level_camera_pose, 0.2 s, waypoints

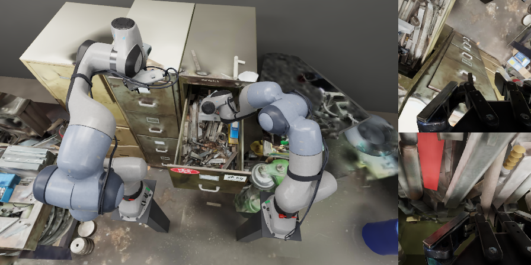R 70 1095 904, 6 71 70, -100 3 6, 16. L -250 715 660, -6 99 14, -90 0 -43, 42. Camera 2278, 0 86 52, 100 0 0
R517774476506571570400503506016 L437679415494599514410500457042

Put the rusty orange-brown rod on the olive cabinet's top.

R518765473507569572401500510000 L437679415494599514410500456042
